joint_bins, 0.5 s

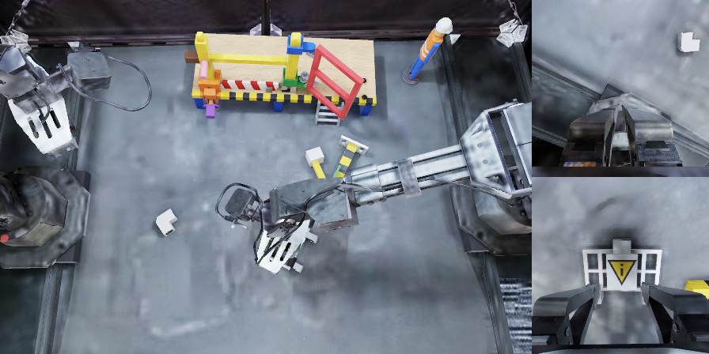R joints 5 28 -1 6 68 34, -69 -37 40, -8 -11 -99, 86 -50 -2, 44. L joints 32 -37 37 -1 88 2, 86 330 212, 0 -1 -100, -87 -49 1, 2. Camera -177 20 787, 31 -1 -95, -3 -100 0

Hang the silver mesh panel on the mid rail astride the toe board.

128 129 129 128 126 128 184 128 128 128 128 128 128 5
